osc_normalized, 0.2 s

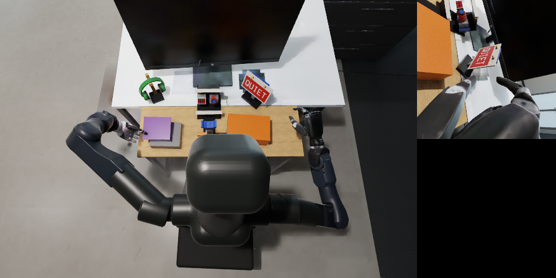R 392 -327 248, 73 57 -38, 57 -21 79, 31, tips 16 92 171, 17 139 186, 0 92 117, -19 97 119, -36 103 117. L 361 335 87, -16 -96 -25, 18 22 -96, 3, tips -1 104 159, -1 130 171, 10 97 113, 24 100 112, 41 104 109. Camera -16 19 1138, 31 1 -95, 0 -100 -1

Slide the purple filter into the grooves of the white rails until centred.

[0.000, 0.000, 0.000, 0.000, 0.000, 0.000, 0.38, 0.000, 0.000, 0.000, 0.000, 0.000, 0.000, 0.000, 0.000, 0.000, 0.000, 0.000, 0.000, 0.000, 0.000, 0.000, 0.160, -0.076, 0.019, -0.005, -0.160, 0.020, 1.00, 0.000, 0.000, 0.000, 0.000, 0.000, 0.000, 0.000, 0.000, 0.000, 0.000, 0.000, 0.000, 0.000, 0.000, 0.000]
